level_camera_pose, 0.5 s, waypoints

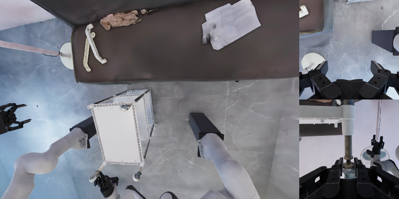R -419 491 -636, -32 -8 94, -95 -1 -32, 21. L -823 466 -225, 0 100 1, 2 1 -100, 85. Camera 882, -16 96 -23, 99 17 0
R395623091468492594405499468021 L294617194500600501502501400085

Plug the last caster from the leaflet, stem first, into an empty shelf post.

R395625091468492594405499468000
